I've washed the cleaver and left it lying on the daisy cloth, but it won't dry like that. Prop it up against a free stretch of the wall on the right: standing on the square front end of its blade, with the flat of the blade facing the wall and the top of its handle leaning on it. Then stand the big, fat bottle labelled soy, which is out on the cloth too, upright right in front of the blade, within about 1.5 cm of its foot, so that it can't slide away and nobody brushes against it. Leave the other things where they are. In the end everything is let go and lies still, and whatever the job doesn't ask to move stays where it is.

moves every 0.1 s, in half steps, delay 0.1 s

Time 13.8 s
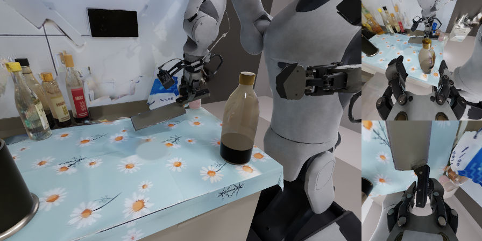C528 R506562418489596527454471584029e541451456 L553523344435524572574499567083e661553309

R440452540526472489490
R442456536526472489490
R443458533526472489490
R442460529526472489490
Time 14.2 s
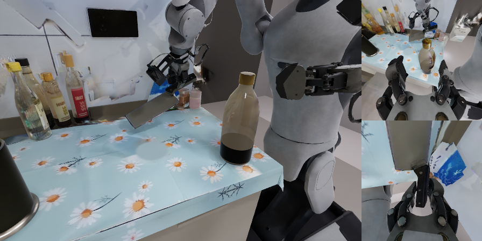C528 R496554426491590543434462564029e543451449 L553523344435524572574499567083e661553309

R440460526526472487490
R439460524528472487490e499518451
R439462520528472487490e502520447
R439460520528470488490
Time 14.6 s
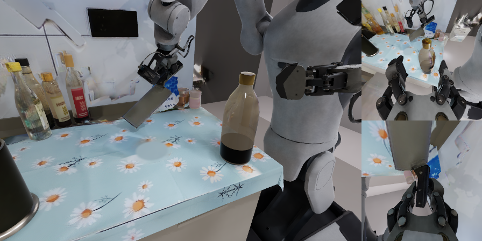C528 R485547431489581557417461540029e541454442 L553523344435524572574499567083e661553309

R439462520528470488490
R440466518528472488490e496526460
R440470518526472487490e500526455
R440470518526470489490
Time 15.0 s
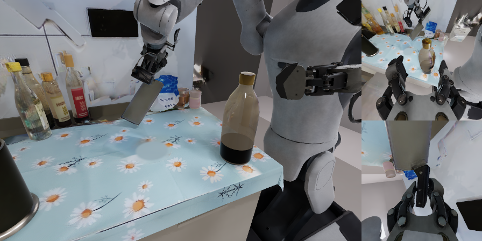C528 R473541435483571568407465513029e539459435 L553523344435524572574499567083e661553309

R440472518528470488490
R444478517528470487490
R446480516526470487490e497522474
R446482516526470487490e499520476
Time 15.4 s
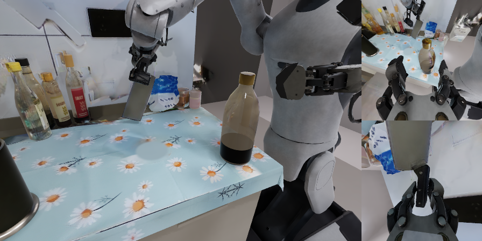C528 R462538438473560575404476485029e537464431 L553523344435524572574499567083e661553309

R452480515527474491490
R458486512521476492490
R467490508517480493490
R475492509513486493490
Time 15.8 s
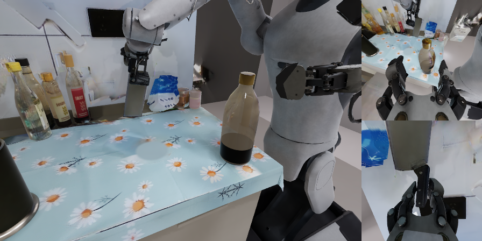C528 R454536441463550578408488464029e536468428 L553523344435524572574499567083e661553309

R485494505509492496490
R489492504506494499490
R492490502
R496492503
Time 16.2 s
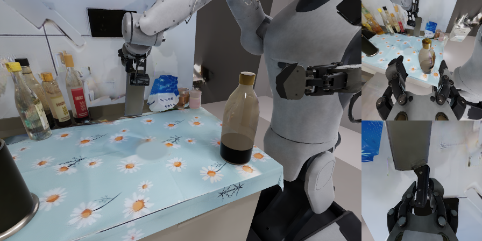C528 R451536442460548578410493458029e535468428 L553523344435524572574499567083e661553309

R496490503
R496490503
R496490503
R496490503
R498490500
R498492500
